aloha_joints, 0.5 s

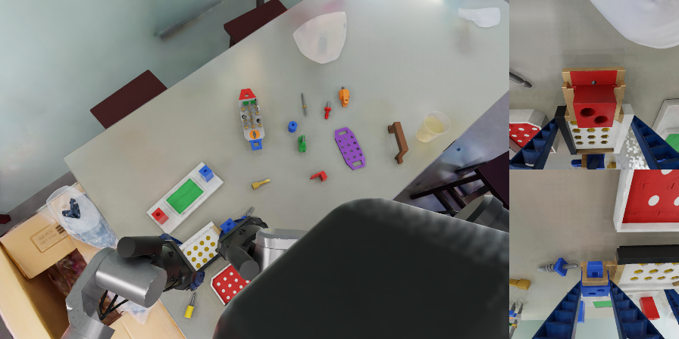R joints -4 -14 46 -115 18 82 139, 311 -59 43, 51 -1 -86, 1 100 0, 34. L joints -46 42 -63 -97 60 63 -60, 315 63 25, 0 -27 -96, 100 0 0, 86. Camera 142 -1 886, 28 -23 -93, -64 -76 0
[-0.798, 0.727, -1.107, -1.699, 1.050, 1.099, -1.039, 0.85, -0.073, -0.245, 0.796, -2.001, 0.319, 1.428, 2.431, 0.34]

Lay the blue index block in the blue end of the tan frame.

[-0.801, 0.731, -1.105, -1.700, 1.060, 1.102, -1.036, 0.96, -0.068, -0.247, 0.803, -2.013, 0.329, 1.436, 2.433, 0.44]
